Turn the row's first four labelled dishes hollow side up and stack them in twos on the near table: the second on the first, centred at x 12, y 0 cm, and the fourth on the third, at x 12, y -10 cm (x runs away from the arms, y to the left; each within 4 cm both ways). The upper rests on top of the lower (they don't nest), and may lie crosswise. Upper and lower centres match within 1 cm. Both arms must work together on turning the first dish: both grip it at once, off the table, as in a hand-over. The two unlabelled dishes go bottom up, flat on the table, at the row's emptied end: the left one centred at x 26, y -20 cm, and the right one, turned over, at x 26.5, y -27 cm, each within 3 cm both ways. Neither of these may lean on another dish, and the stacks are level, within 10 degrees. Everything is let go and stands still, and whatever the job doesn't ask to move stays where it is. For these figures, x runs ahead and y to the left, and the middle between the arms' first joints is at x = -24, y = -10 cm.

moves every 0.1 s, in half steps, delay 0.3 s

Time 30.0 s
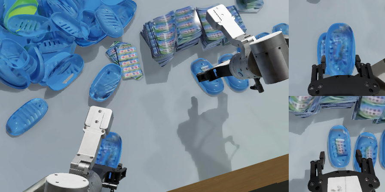C563 R542690367477587545589499546064e620629289 L478684303511586550598499480058e411633221

R497526505 L489530496
R500518500 L495522495
R500510500 L498512498
R500508500 L498508498
R500504500500500500460e503492505 L498504498498500500514
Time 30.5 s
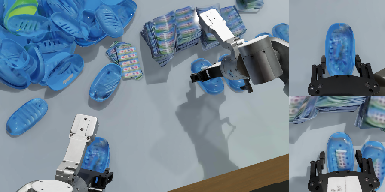C563 R541698370477587545589500546064e616631291 L472691303509586550598500481058e409631215

R500502498500500500460e504490503 L500504498498500500512
R502500500500500500460 L498504500498500502510
R500500500500500500460
R500500500500500500460
hold
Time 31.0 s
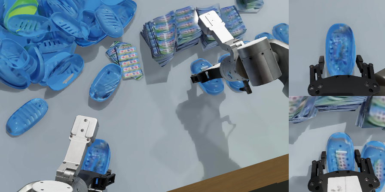C563 R541699370477587544589500546058e616631291 L472691302509587549598500481069e409632215

hold
R500494500 L500494500
R500488500 L500486500
R496472497498500508490 L503474505
R495460497497502516490 L503464507
R491456496493504525490 L506460511504498491500
R485458493491504531490 L507462514504498482500
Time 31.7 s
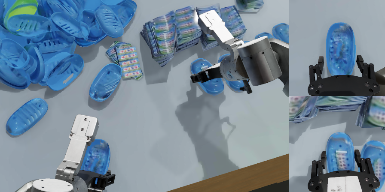C563 R540697369475586544589502546058e618630291 L472690302509588548598500481069e409631216

R484460488491504533490 L505466513501496474500
R481464486491504533490 L505466517503494466500
R477468483491506533490 L502470521501492464500
R475470481491506535490 L502476521501492464500
R473472480489504534490 L503478523501492464500
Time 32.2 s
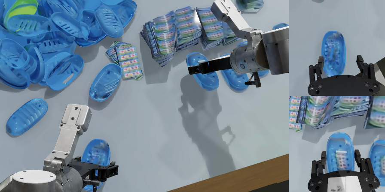C563 R535686367454580538586529542058e623627288 L476680305525583549597481482069e407628214

R473476480489504532490 L503482523500492463500
R470478479491504533490 L507482524500494461500
R470480475491504533490 L509484526501494464500
R468482475489504532490 L509488526501492464500
R468482475489504532490e501526476 L513490527500492461500
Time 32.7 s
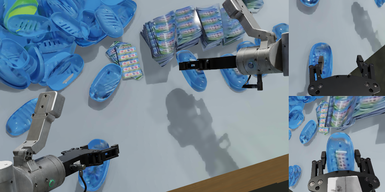C563 R527678362432565534573558535058e627628283 L479674311551569552584448486069e406625209

R466484475489504534490e499530475 L513492527500494461500
R463486474488506536490 L514492530500494461500
R465490474489506534490 L514494530500494461500
R463488472489504534490 L514494530500494461500
R463488472489504532490 L514496530500492461500
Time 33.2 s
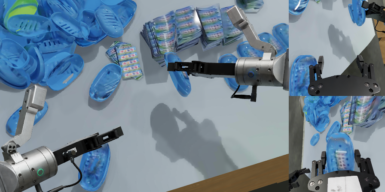C563 R518673356416544533552581526058e628633278 L483670318569547555562422490069e408629209

R465490474491504533490 L516498532500492461500
R465492474491504533490 L517500528500494463500
R470496477490504529490 L513500525501496467500
R479498483492502521490 L508502518501496478500
R484498488494502517490 L509504514498496481500
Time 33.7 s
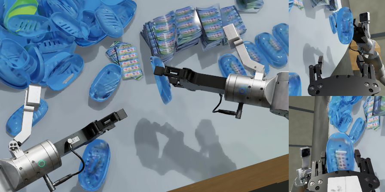C563 R508669349408519533526595518058e625639273 L488668325578521559532406491069e413637211

R486498491494502517490 L508502512500496482500e523528505
R486500491495502515490 L508504510499498484500e523526505
R487500493496502511490e484522487 L504502509499498485500
R489500492496502511490 L502500509501498486500
R495500495496502507490 L501500506500498492500
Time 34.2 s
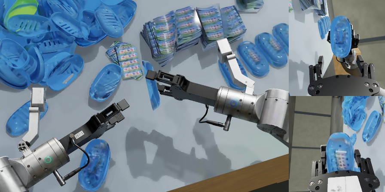C563 R504667346406505534510599513058e622645270 L490668329579506561515401492069e418644214

R495502497496502507490 L503504507500498492500
R491496496497502514490 L505500507501498486500
R493498496496502511490 L505504505499498487500
R496504497 L502504500499500494500
hold
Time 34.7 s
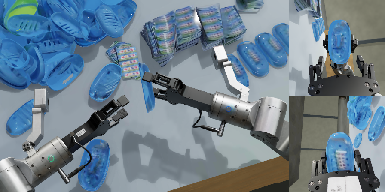C563 R501666344407497535501600510058e620648268 L491667331578497562504401491069e421647215

hold
hold
hold
L509500506
L518500512
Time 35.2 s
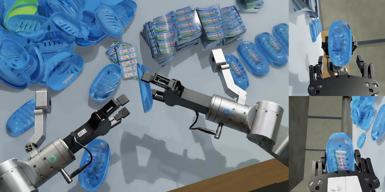C563 R501667344407496536499600508058e618649268 L491668331578495562501400491069e423648217

L528496520
L535494526
L534494523
L527494520
L516496513
L511496508
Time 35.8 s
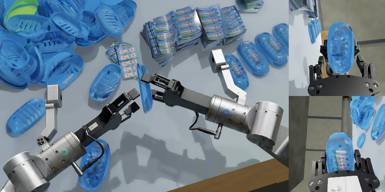C563 R501667344407496536499600508058e618649267 L498667335578495562501400491069e426650220

L503500505
hold
L500500502502500500460
L500498502502500500460
L500498502500500500460
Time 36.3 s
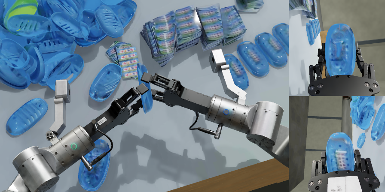C563 R501667344407496536499600508058e618649267 L501667337578495562501400491069e427651222

L500498502500500500460
L500498502500500500460
R500500500502500500514
R500500500502500500506
hold
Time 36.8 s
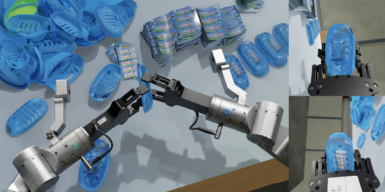C563 R501667344407496536499600508058e618649267 L501667337578495562501400491059e428651222

hold
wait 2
R507502497 L496500497
R515502495 L493500494
R534504495500498492500 L486502487500502508490
R547504498501498484500 L482504480501502516490
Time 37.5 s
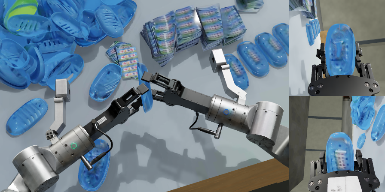C563 R501667344407495536498600509064e620648267 L501667337578495562501400491059e427650222

R556504506506500473500 L478506477500504529490
R556508506507498465500 L479506475500504537490
R557504512510498463500 L483502474502506539490
R556504516510498463500 L487502473502506537490
R554504517510498461500 L490504469502506539490e479480483
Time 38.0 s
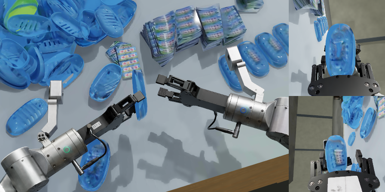C563 R512669344407512535517598511064e628641267 L497669333579511560520402492059e422647219

R553504519508496461500 L494508468502506539490e483482484
R553504521508496463500e517468506 L498506471502506537490
R554504526510498463500e513472505 L498510471500506539490
R552504525510498463500 L502510470500508539490
R550506525510498461500 L506510471502508539490
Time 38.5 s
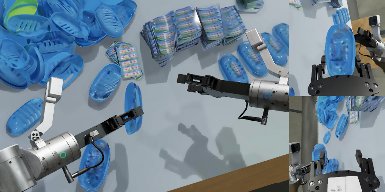C563 R527673348416541535549585519064e635629269 L494672326573538556552415490059e416641216

R550506527510498461500 L508512473502506539490
R548508524510496463500 L510512473500506537490
R548508526510498463500 L512512474500508537490
R547510528508498463500 L516512475502508537490
R545510528508498463500 L515514477502508537490
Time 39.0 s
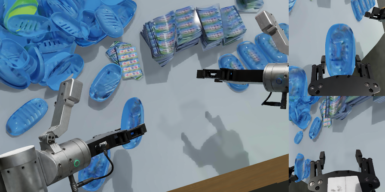C563 R540676355434565538575561526064e637624272 L494677319557563553579439487059e414638218

R547512530510498463500 L517516477500508537490
R541514527509498465500 L516516481501508535490
R536514524506498471500 L517514485500508531490
R523510517504498478500 L515510489502506521490e523518525
R519510514504498480500 L512508492501504516490e520514521
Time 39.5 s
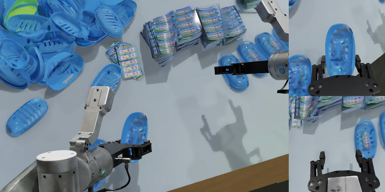C563 R553681362459581543591530530064e635623276 L496682313534579550594470483059e417640225

R516512510504498482500 L508512491498504518490
R512512509503500486500 L507510495501504516490
R511510508502500488500 L504508499501502513490
R509508506502498488500 L503508496500502510490
R507504506502500492500 L502504498501502506490e498488518
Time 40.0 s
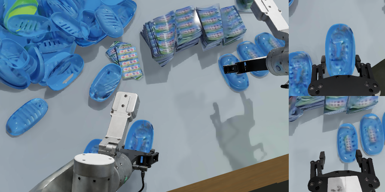C563 R559684365473585545594513532064e632625279 L497685311521585549597488479059e421642232

R505506503502500490500 L502506498500502508490e497484524
R505510503502498488500 L498506500499502514490
R502512500500498488500 L500506500499502514490
R502506500500500492500 L504502501501502506490
Le496490507
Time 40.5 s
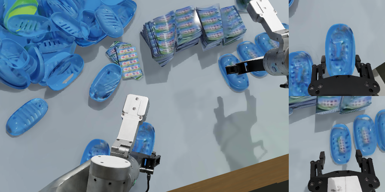C563 R560686366481586547594503533064e630626281 L497687311513586549598497478059e422641236

Le493490505
L496500501
hold
hold
hold
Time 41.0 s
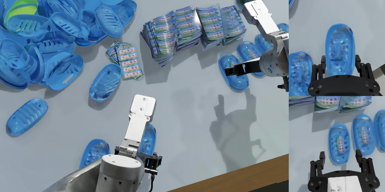C563 R561687366484587547595500533064e628627282 L498687311511587549597500477059e423640238

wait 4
R496510507 L500508498
R495520513 L500516498
R492534519 L501532496
R490544520 L501540496e496496499
R491544514 L501538494e494494501
R494538509 L496528497
R499524506 L498518498
